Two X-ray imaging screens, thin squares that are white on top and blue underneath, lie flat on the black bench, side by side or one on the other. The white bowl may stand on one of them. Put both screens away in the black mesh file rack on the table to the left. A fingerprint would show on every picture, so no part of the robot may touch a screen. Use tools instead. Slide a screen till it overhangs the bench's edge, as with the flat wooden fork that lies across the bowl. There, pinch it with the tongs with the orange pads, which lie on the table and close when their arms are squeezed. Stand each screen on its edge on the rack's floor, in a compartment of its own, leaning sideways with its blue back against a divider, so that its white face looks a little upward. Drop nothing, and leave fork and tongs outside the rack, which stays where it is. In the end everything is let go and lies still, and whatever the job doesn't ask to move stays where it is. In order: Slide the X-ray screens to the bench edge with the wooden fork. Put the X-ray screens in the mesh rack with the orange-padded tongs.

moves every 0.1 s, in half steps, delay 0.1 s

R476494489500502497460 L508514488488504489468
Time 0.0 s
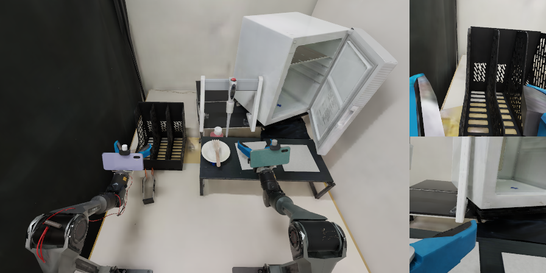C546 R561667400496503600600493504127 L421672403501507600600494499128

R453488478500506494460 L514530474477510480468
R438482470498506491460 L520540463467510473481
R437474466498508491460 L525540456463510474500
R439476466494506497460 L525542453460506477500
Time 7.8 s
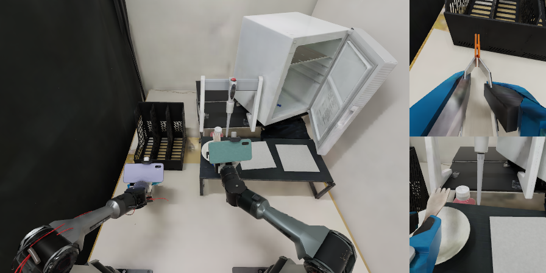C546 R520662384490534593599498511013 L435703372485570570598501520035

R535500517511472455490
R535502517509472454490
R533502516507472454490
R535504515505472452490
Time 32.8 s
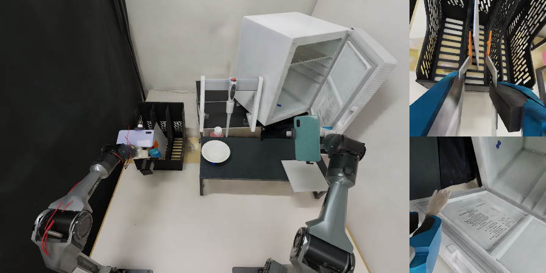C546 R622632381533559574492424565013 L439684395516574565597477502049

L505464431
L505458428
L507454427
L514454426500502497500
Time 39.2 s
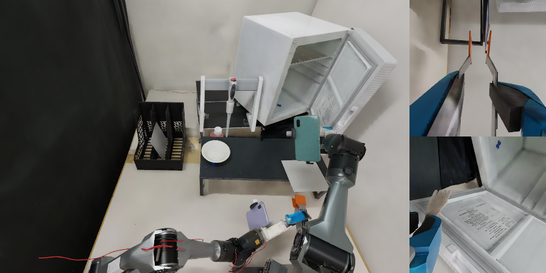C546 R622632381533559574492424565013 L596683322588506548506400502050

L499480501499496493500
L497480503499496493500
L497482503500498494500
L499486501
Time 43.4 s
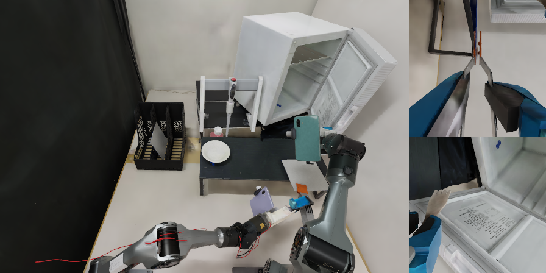C546 R622632381533559574492424565013 L601676332587506549505400503037

L500460494503500494490
L500460494503500494490
L500460494503500494490
L500464494
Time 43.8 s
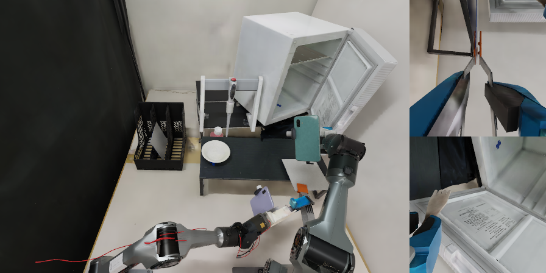C546 R622632381533559574492424565013 L601674332587505549505400503037

L500474494
L500488497
hold
hold
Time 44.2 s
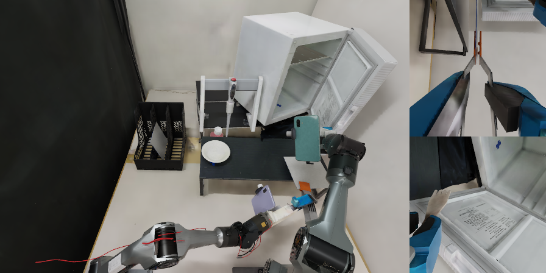C546 R622632381533559574492424565013 L601670332587503549503400502037

hold
L472496501500500506490
L443490500501502513490
L423486502502504517490
L418484501503506519490
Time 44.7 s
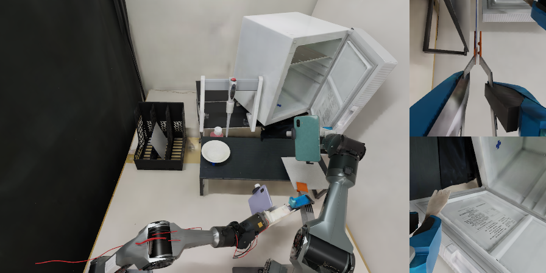C546 R622632381533559574492424565013 L595668330588507548507400502037

L415488507503504519490
L415492507503504519490
L415496504503504519490
L413498503505504517490
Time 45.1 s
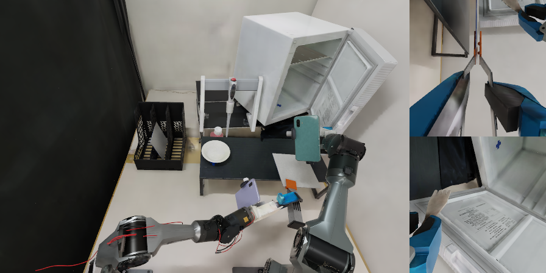C546 R622632381533559574492424565013 L581663330588514546515401500037

L413500503503502516490
L413500505503502516490
L413500505505502514490
L413500505505502514490
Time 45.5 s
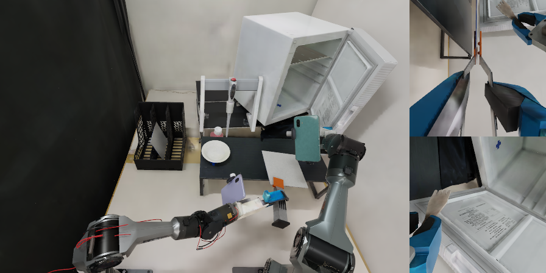C546 R622632381533559574492424565013 L567659330588518545522402497037

L415500504506500513490
L413500503505500512490
L412500504505500512490
L413502505506500513490
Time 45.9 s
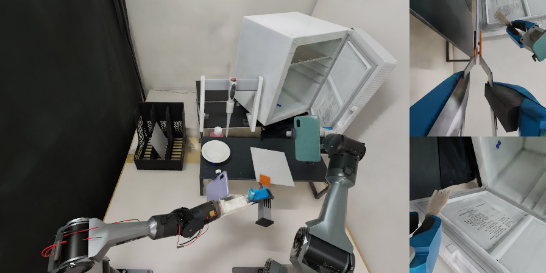C546 R622632381533559574492424565013 L553655330587520545526404493037

L413502505505498512490
L413502503505498512490
L413502503507496510490
L415504504508496509490
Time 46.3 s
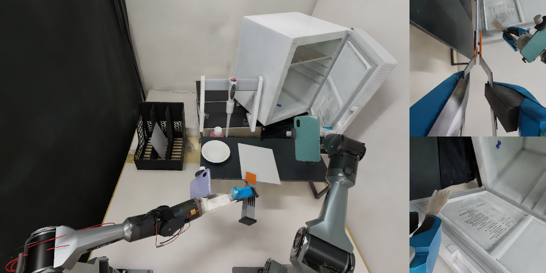C546 R622632381533559574492424565013 L539651329586521547529405490037

L413504505508496509490
L412504507508494509490
L413504505507494507490
L415504504507492507490
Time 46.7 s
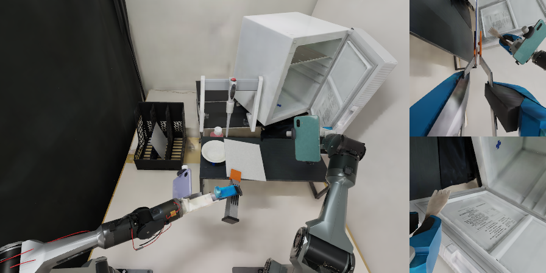C546 R622632381533559574492424565013 L524647330584519550530406485037

L415504504510492508490
L415504507510490508490
R472506501507504510490 L415508510511490509490
R443512503516508521490 L413510511512488511490
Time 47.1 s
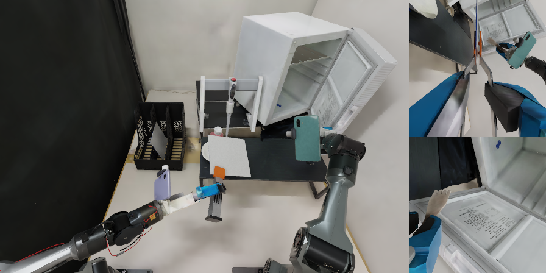C546 R622632381533559573493424565013 L510643330582516555531407481037

R423514505522512531490 L413516517513486518490
R416508506528512534490 L414520521513486520490
R419504506528510534490 L416530527514484528490
R419502506527510535490 L418538534514482533490
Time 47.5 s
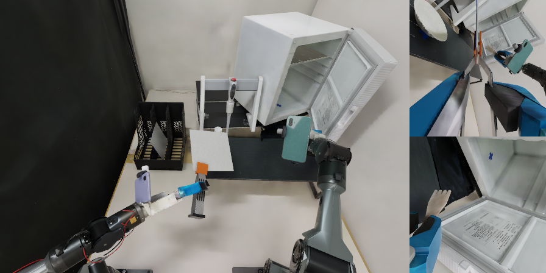C546 R610636381527557578510418557013 L498641332577516562538410476037

R418504504525508537490 L423548540509482543490
R418506504525506537490 L428552546506482548490
R418506504524506538490 L431548549505482550490
R418506504525504540490 L432544550503482548490
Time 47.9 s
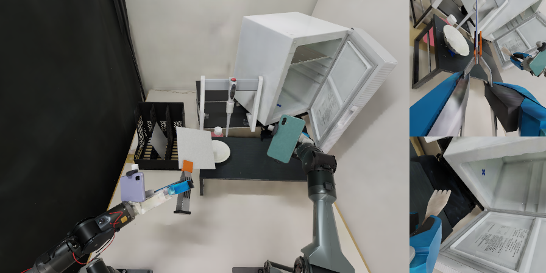C546 R595640382519551584532416544013 L484646338565528570560425474037

R418506504523504541490 L435544550499482550490
R418506504522502542490 L436548552497482551490
R415504504520502544490 L436554552496484552490
R416504503518500543490 L435556550494484554490
